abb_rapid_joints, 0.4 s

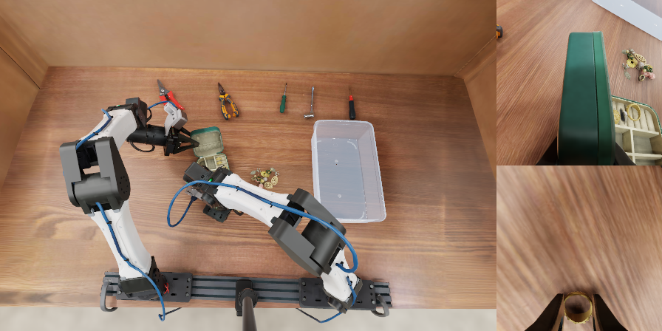R joints 56 120 83 -49 0 -9, 225 80 14, 2 5 -100, 90 -43 0, 20. L joints 10 129 90 -59 62 74, 415 176 82, 11 -88 -46, -89 -29 35, 23. Camera 31 -4 857, 37 1 -93, 3 -100 0
T_ROB_R: MoveAbsJ [55.8,120.4,83.1,-48.9,-0.1,-9.4], vmax, fine, tool0;
T_ROB_R: g_MoveTo 19.7;
T_ROB_L: MoveAbsJ [10.2,128.6,90.5,-59.0,61.5,74.2], vmax, fine, tool0;
T_ROB_L: g_MoveTo 23.2;

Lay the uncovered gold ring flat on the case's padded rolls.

T_ROB_R: MoveAbsJ [51.8,121.3,95.9,-58.4,1.0,10.4], vmax, fine, tool0;
T_ROB_R: g_MoveTo 16.5;
T_ROB_L: g_MoveTo 20.4;
